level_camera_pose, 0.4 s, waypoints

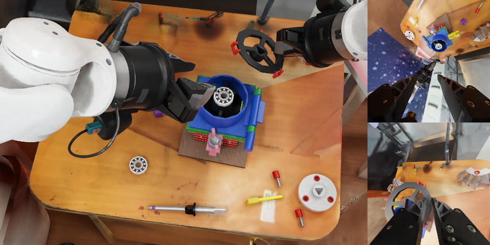R 166 769 453, -49 81 32, 87 47 12, 13. L 19 598 319, 63 68 38, -64 18 75, 45. Camera 924, 0 92 39, 100 0 0
R542692363451581532587547512013 L505649330563568538436518575045

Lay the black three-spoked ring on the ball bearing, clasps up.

R535683351431568524571570505000 L498650320579545542444523580045
